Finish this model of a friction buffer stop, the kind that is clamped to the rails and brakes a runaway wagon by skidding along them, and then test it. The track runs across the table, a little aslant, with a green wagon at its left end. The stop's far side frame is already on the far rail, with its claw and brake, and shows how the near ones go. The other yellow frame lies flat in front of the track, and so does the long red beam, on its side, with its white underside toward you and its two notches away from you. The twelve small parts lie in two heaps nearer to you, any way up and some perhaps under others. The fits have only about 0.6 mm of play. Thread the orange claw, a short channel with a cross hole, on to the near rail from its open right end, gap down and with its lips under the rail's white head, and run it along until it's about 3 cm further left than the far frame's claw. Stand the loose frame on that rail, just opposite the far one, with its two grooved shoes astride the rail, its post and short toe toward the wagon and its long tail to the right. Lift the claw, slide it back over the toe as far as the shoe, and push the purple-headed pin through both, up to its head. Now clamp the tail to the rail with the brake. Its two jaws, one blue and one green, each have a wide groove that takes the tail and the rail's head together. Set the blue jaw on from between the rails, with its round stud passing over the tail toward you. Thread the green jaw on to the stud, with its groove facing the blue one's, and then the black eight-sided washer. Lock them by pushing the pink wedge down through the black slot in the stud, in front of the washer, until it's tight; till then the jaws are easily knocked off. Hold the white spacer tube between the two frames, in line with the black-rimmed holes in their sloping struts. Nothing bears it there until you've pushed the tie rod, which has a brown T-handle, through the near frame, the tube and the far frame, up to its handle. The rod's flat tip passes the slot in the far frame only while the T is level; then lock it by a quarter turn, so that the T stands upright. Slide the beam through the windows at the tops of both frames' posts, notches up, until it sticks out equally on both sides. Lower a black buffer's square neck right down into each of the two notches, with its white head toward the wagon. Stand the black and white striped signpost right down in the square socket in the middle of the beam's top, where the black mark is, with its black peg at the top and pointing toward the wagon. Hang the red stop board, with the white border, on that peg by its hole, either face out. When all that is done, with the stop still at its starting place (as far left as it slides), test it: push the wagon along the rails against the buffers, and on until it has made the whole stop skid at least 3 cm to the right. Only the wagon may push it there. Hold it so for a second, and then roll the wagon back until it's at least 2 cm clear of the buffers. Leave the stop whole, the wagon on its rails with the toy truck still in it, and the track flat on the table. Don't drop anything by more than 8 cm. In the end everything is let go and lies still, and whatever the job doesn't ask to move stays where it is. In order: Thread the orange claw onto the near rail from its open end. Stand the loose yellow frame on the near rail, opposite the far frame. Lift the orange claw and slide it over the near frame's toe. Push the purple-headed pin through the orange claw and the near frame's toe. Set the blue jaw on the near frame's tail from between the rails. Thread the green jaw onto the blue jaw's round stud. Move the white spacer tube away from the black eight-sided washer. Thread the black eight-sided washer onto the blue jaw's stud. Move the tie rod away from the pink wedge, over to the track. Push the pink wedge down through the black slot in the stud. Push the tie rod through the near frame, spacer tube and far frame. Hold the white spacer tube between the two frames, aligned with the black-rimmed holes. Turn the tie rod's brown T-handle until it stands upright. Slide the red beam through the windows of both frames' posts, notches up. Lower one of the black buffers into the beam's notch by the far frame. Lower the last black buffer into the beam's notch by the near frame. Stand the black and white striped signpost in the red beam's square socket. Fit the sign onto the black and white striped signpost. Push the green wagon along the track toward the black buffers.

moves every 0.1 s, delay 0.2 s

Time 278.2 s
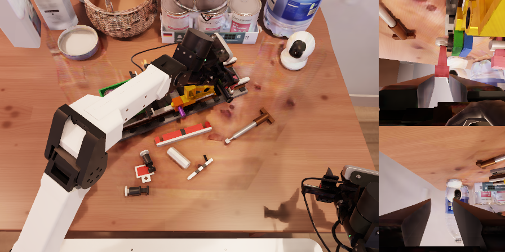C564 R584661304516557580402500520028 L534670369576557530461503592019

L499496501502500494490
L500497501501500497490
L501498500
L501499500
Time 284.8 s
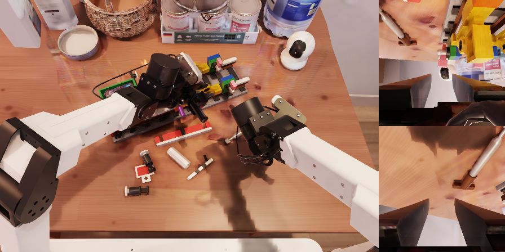C564 R556677333540580545428497569033 L515666358572552546448497585028

R488517522504512490500 L463494488500486500500
R494515519504510491500 L463494487501486501500
R500514515505508491500 L463495487501486501500
R502513515505507491500 L463496487500486500500
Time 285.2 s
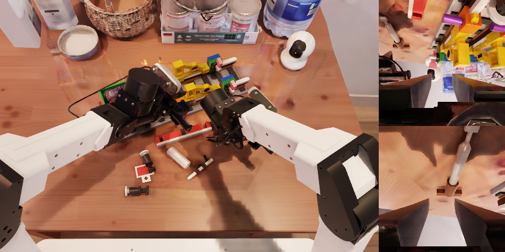C564 R549684342552575541438500579033 L502665351564554556435498576028

R505510511503504493500 L462496487500486500500
R507507506502502495500 L462496487500486501500
R509505505501501496500 L462496486500487501500
R507505502500501496500 L461498485500487501500
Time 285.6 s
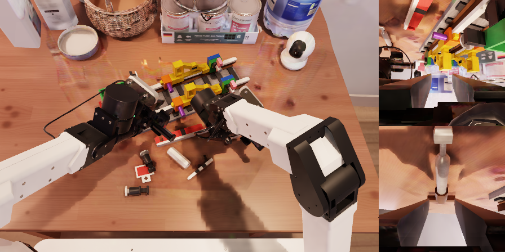C564 R549689348559569541444499583033 L489664345555554564425499566028

R506503500499500496500 L461498484500487501500
R505501498499500496500 L461498484500486501500
R505500498499500497500 L475499491500490501500
R505500498499500497500 L474499491500491501500
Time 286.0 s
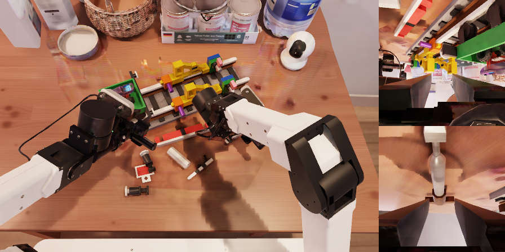C564 R550690349560569542444498583033 L476663338545555571416499554028

R504500498499500497500 L468499487500489501500
R503500498499500497500 L461498484500487501500
R502501498 L474499491500491501500
L474500490499491501500
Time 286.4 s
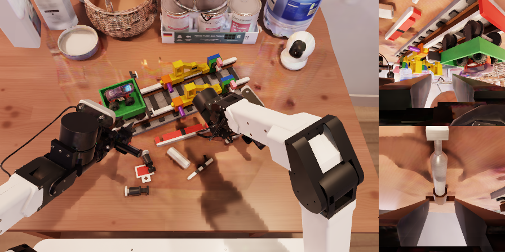C564 R550690349561568541444499583033 L466663333537555575411499545028

L468499486499489501500
L461499483500486501500
L474500489500490501500
L474500489500491501500
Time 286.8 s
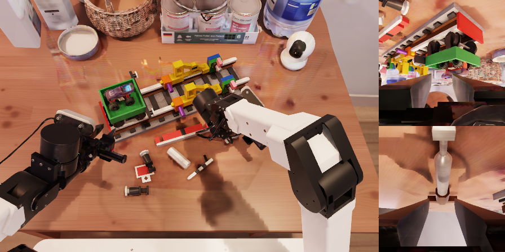C564 R551690349562567541444501583033 L456662328529556578406500535028

L467499485500489501500
L462499482499487501500
L474501488499491502500
L474501488499491502500
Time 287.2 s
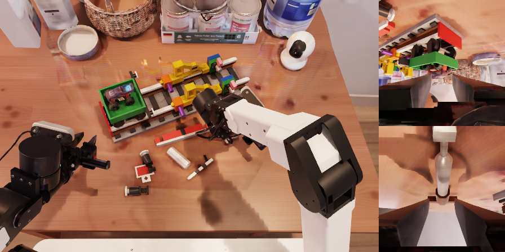C564 R551691349562567541444501583033 L445662323520556580403500524028

L468500484500488501500
L462499481500486501500
L474501487499491501500
L475501487499491501500
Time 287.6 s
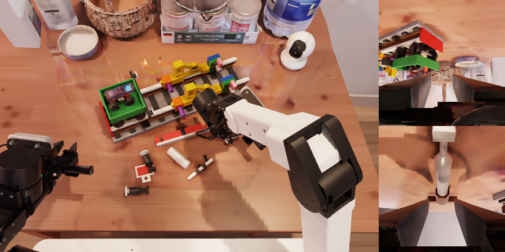C564 R551691349562567541444501583033 L435661318510556582401500511028

L471500484500489501500
L468499483500488502500
L478500487499492502500
L482501489499493501500
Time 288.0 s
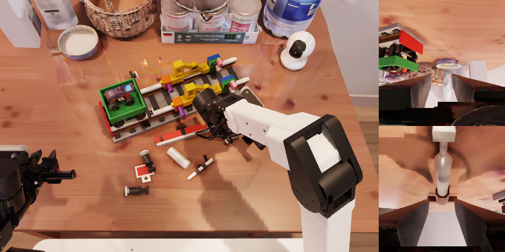C564 R551691349562567541444501583033 L425661313499557582400501497028

L483499490500492501500
L483498491501492502500
L485498492501493502500
L487499493500495502500
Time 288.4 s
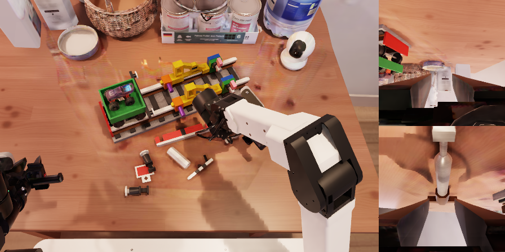C564 R551691349562567541444501583033 L418662310491558581401501488028

L491500495500496502500
L492499496500497501500
L490498495501496501500
L490498495501496502500
